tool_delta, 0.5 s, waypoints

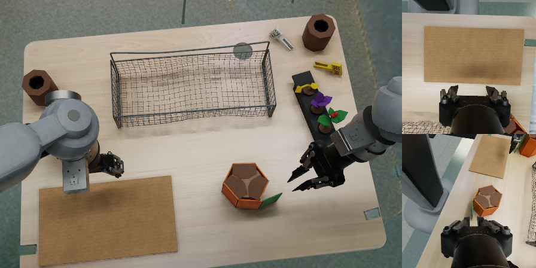R 187 954 224, -46 87 -20, -40 0 92, 18. L -216 1019 254, 1 100 -4, -99 1 -12, 71. Camera 1077, 0 94 33, 100 0 0

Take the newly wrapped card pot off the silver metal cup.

R501501511500500500501 L496500510500500500499
